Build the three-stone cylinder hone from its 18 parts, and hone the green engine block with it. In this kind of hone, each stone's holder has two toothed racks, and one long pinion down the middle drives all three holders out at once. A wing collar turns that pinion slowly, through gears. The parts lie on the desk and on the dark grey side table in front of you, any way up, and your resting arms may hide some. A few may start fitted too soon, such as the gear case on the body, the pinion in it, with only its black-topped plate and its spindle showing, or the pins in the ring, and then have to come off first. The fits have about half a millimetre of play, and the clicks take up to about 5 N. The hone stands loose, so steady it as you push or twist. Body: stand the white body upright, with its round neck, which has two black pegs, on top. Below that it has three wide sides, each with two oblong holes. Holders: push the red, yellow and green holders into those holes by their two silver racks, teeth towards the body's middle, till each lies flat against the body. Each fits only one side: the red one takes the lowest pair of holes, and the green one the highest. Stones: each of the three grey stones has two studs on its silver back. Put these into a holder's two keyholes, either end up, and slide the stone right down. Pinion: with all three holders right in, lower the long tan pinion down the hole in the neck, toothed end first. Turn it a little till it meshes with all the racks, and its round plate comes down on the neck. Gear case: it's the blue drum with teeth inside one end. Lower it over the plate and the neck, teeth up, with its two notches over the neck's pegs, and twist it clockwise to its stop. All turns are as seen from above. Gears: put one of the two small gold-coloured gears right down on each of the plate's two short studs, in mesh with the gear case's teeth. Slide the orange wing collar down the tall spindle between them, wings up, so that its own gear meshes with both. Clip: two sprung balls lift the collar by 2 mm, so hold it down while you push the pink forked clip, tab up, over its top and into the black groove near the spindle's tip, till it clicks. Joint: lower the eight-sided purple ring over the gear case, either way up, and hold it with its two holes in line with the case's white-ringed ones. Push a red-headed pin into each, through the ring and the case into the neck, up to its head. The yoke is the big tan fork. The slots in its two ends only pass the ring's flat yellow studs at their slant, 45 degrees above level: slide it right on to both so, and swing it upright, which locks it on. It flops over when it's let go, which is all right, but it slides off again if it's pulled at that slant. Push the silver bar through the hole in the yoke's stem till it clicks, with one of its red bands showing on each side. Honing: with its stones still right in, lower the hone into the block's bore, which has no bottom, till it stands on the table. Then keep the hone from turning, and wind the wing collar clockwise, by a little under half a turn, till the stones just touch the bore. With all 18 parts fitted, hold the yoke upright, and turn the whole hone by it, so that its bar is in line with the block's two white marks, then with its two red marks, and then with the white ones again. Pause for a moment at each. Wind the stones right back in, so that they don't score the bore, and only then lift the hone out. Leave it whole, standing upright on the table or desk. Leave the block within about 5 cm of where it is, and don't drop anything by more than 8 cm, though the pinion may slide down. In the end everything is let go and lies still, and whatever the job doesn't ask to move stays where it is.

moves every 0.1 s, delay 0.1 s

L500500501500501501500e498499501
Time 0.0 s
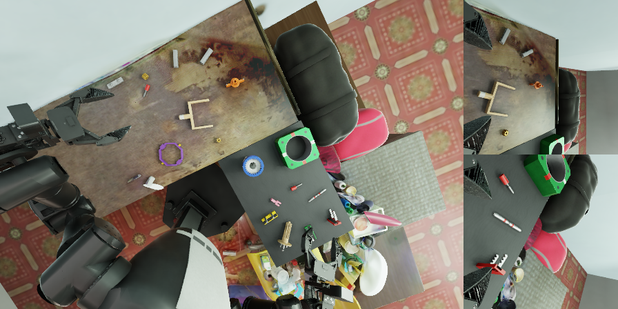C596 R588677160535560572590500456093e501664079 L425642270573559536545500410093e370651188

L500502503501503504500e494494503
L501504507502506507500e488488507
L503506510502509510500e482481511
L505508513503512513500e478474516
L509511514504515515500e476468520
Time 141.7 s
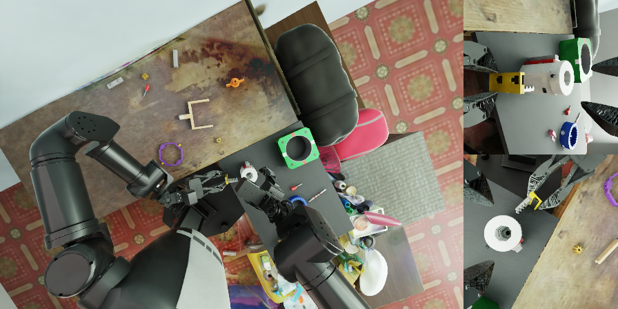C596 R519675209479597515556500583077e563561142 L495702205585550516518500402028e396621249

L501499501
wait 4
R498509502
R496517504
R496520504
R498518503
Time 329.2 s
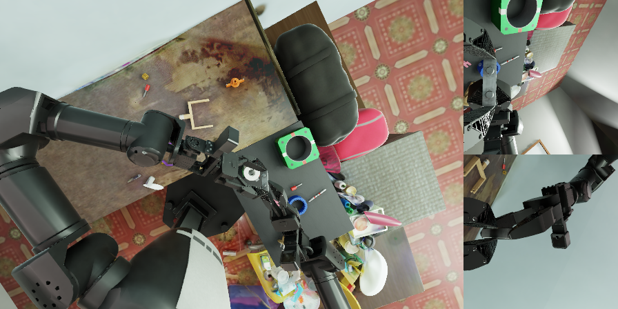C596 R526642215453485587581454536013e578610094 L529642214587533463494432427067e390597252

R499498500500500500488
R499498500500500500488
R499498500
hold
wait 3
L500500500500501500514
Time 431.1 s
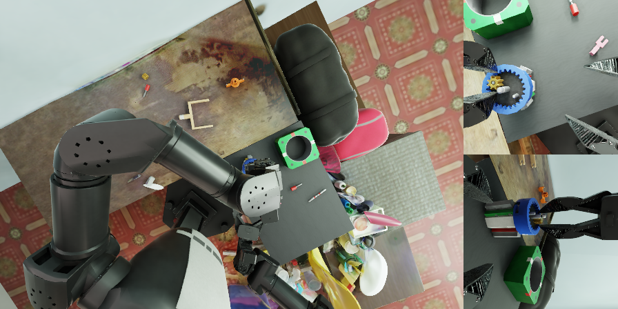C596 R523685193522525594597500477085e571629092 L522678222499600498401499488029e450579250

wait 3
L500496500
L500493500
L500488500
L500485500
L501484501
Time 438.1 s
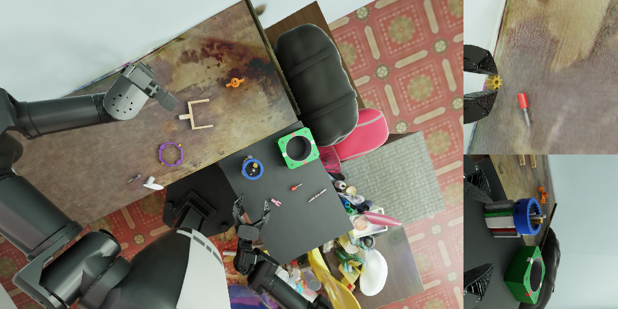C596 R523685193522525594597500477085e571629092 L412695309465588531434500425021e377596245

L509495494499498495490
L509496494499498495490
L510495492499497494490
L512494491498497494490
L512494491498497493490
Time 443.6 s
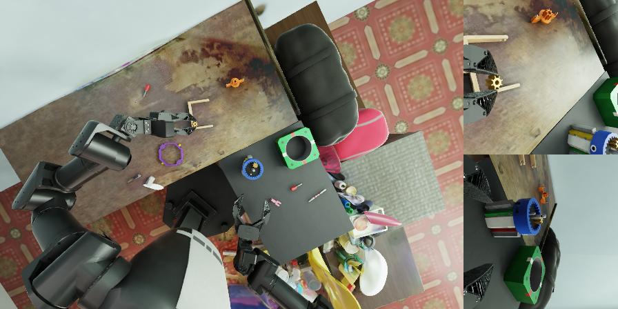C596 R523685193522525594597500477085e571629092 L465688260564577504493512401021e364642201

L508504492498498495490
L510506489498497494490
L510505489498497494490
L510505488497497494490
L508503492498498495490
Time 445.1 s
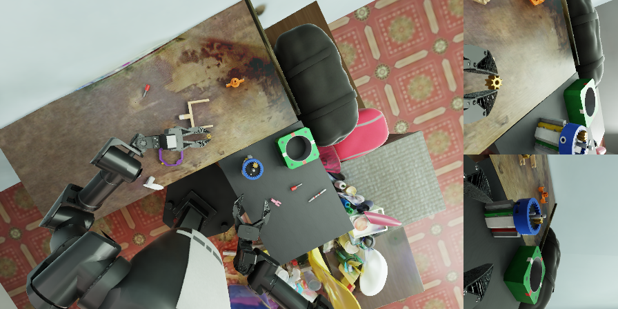C596 R523685193522525594597500477085e571629092 L478695249582557507507503400021e370651179

L504506494499499497490
L504506495499499497490
L504506495499499498490
L503505497499499498490
L502505498
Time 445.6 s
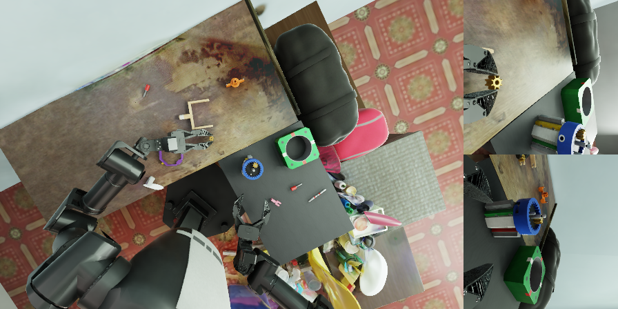C596 R523685193522525594597500477085e571629092 L481697246585553508508501400021e371652176

L501506498
L501505498
L501504498499499499490
L501504499
L501504498
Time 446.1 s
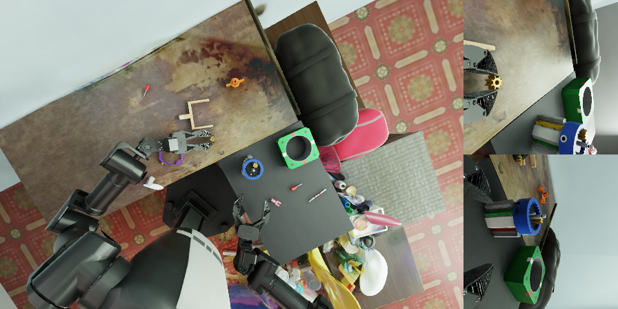C596 R523685193522525594597500477085e571629092 L481699246585551508509500400021e372653174

L501503499
L501502499
L501502500
L501502500500500499490
L501503500
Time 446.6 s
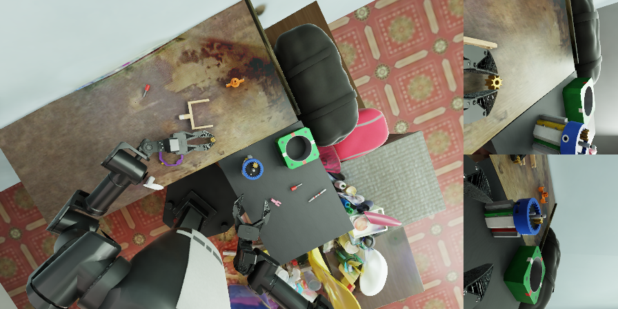C596 R523685193522525594597500477085e571629092 L482701245586551508510500400021e372653174

L500503499
L501502499
L500503500
L500503500e497498502
L500503500e497498503
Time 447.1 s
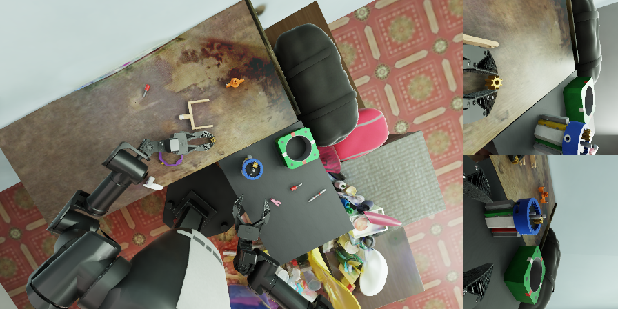C596 R523685193522525594597500477085e571629092 L482702245586550508510500400021e372653174

L500503499
L500502499
hold
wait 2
L500500500500500500514
L500500500500500500511
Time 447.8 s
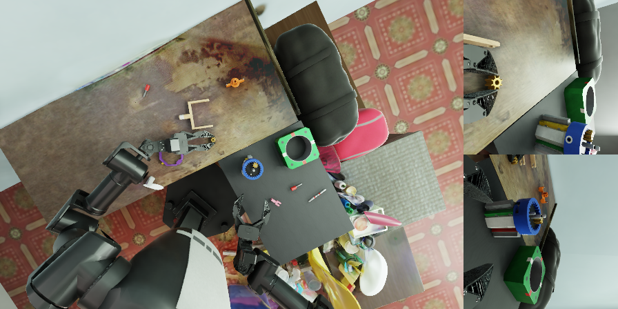C596 R523685193522525594597500477085e571629092 L482703245586551508510500400021e372652174

L500500500500500500509
hold
hold
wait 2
L496498500
L492496499
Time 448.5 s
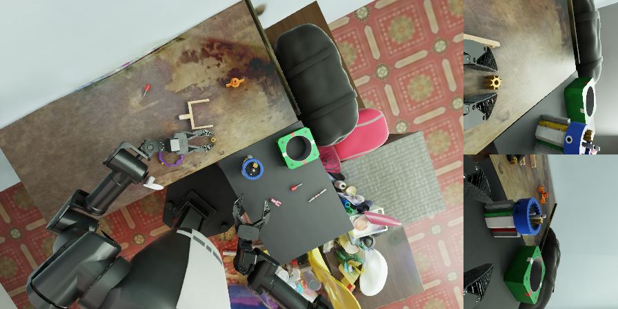C596 R523685193522525594597500477085e571629092 L482703245586551508510500400030e372652174

L488493500
L487492500
L490494500
L492492500
L492488499
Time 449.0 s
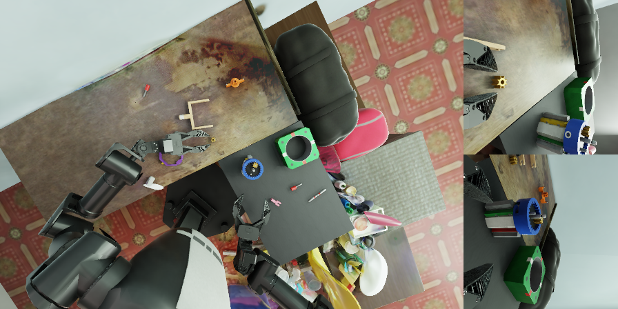C596 R523685193522525594597500477085e571629092 L477700244586551508510500400030e369650172

L491487500
L494492500
L497491501500499500506
L498487500500499500506e493494502
L499484501500500500505e493493504
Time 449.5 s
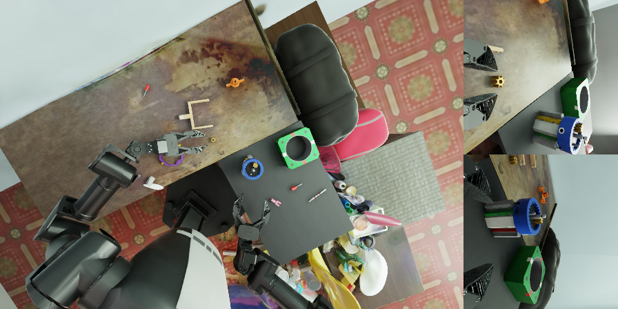C596 R523685193522525594597500477085e571629092 L475694244586550508510499401033e367648171

L498490501
L499495501
hold
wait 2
L498500501501501500500e499499501
L495501503503503502500e495495506
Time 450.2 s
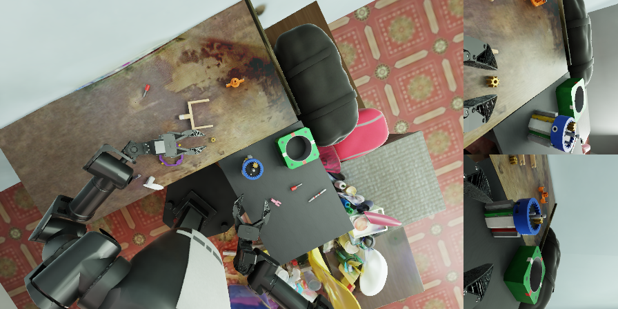C596 R523685193522525594597500477085e571629092 L474691244586550508510500400036e365646173

L489503506506505505500e489491514
L485503509509509508500e485485521
L483504511512513511500e482481530
L482502514514516512500e481475537
L482501514515519513500e481470542
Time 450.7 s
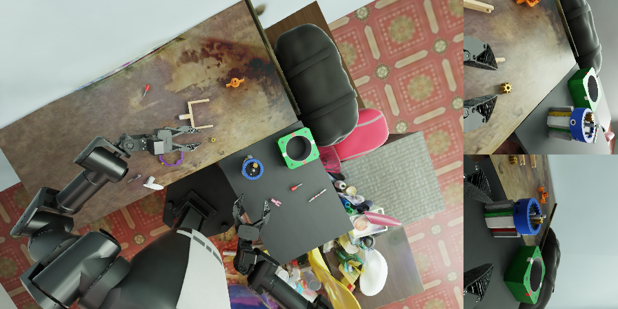C596 R523685193522525594597500477085e571629092 L469692248580560503493515401036e359639183

L483500515517522514500e484465547
L486498514518525515500e489462552
L490497512518528516500e496459556
L495496510518531516500e504458559
L500496508517533516500e512458560
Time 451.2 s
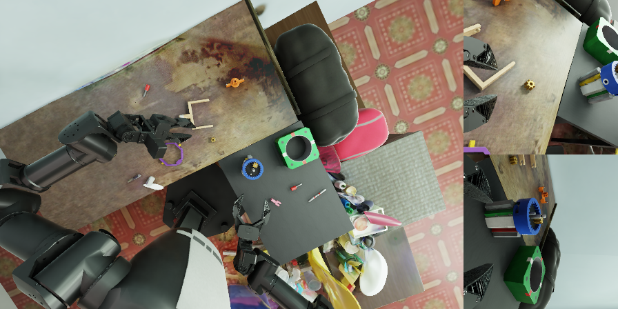C596 R523685193522525594597500477085e571629092 L462691254561579493446535424036e355621208

L505496505516535516500e521459560
L509496502516536515500e530461558
L513497499515536514500e537464553
L515499496513536514500e543469549
L518500494512536513500e549474544
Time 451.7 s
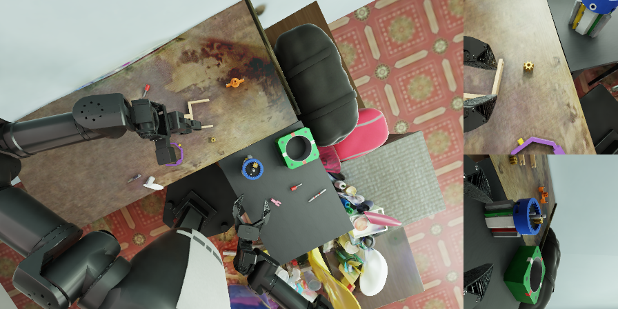C596 R523685193522525594597500477085e571629092 L466689254531594488406529484036e368602236

L521501491511534511500e551478538
L520501490510532510500e551482531
L519502489508529509500e549487525
L519502489507526508500e546491519
L517502489506522506500e540493514
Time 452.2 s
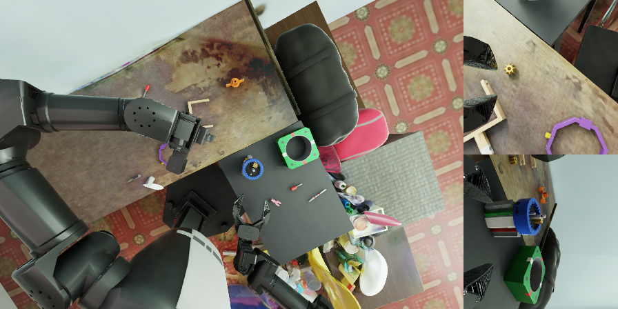C596 R523685193522525594597500477085e571629092 L475689249507600494410509542036e392592252

L515501490505518504500e533496510
L511501493504513503500e524498506
L507501496502508502500e515499503
L503501499501503501500e506500501
hold
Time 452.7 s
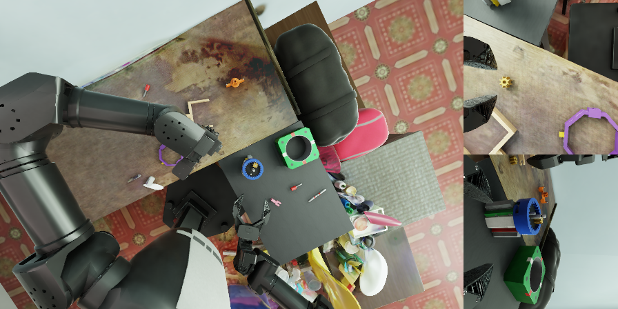C596 R523685193522525594597500477085e571629092 L481690245500600500423500563036e405590257

hold
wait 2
L500506501
L500512501
L500515499
L499515499
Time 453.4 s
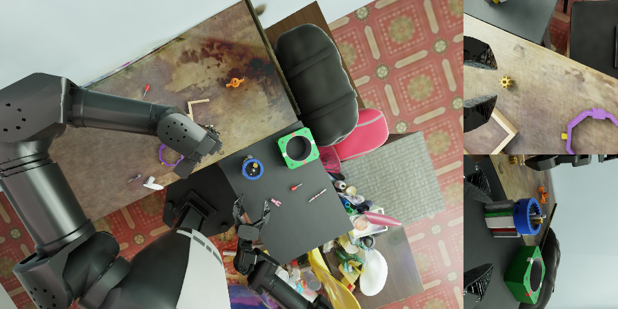C596 R523685193522525594597500477085e571629092 L481693245500600501423500564036e406591257

L499515499
L498514499
L498511499
L499510499
L500510500
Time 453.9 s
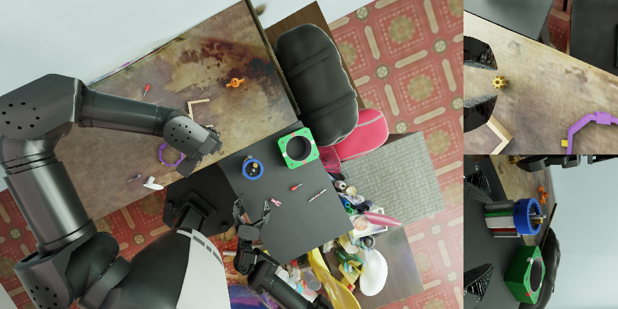C596 R523685193522525594597500477085e571629092 L481699245500600501423500564036e408593257

L499510500
L499507500
L499503499499500501464
L499501499499500501464
L499501500500500500474
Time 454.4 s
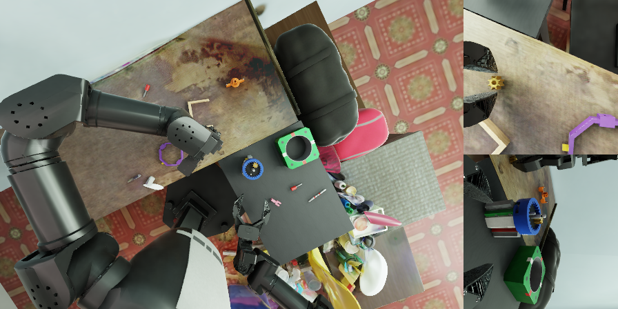C596 R523685193522525594597500477085e571629092 L481702245499600500423499564024e409594257

L499501500500500500481
L499501500500500500481
L499501500500500500481
L499495500
L499489500
L500489500
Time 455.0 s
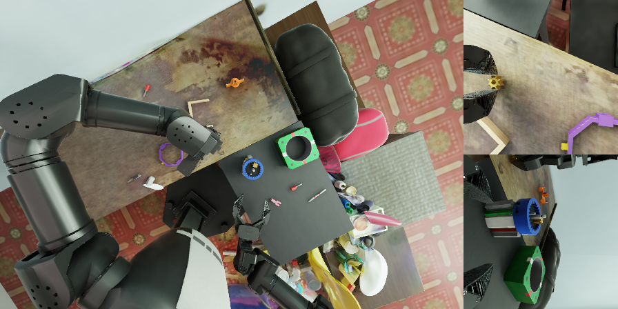C596 R523685193522525594597500477085e571629092 L480701245499600500423499564020e409594257

L502488501
L502486501
L503484502
L502489501
L502495501
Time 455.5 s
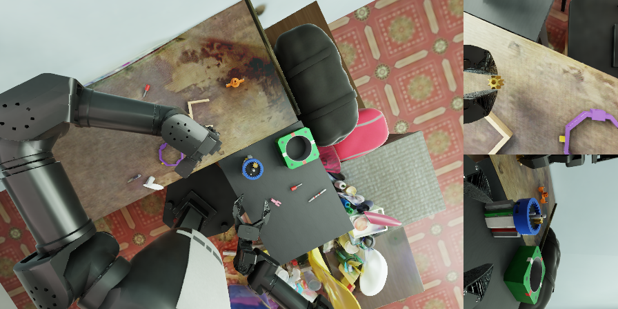C596 R523685193522525594597500477085e571629092 L480696245499600500423499564020e408592257

L501498501
L501498501
L501498501
L501498501
L501499501
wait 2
L503498500e502499500
L510495500500498499490e505499501
L521491498500495497490e509497501
L530487497501493496490e513496502
L537483494501491495490e517495502
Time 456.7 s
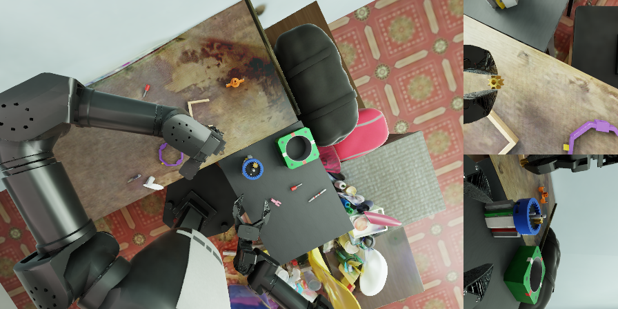C596 R523685193522525594597500477085e571629092 L486692245502600500420501559021e410591257

L542479491500490494490e520494502
L543476489500489494490e523493501
L543474487500487495490e526492501
L542473483499486496490e528491500
L539473480499486497490e529491498
